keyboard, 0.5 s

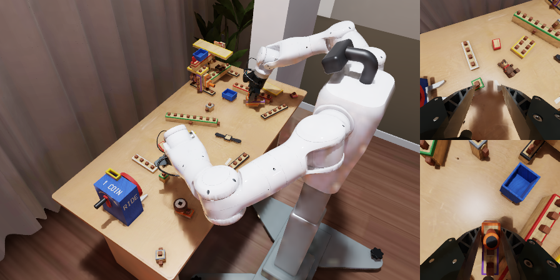R 196 992 1275, -28 96 2, 0 -1 100, 31. L -153 934 799, -24 87 43, 86 -1 50, 49. Camera 1036, 0 71 70, 100 0 0

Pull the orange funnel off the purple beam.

R> r21 x31
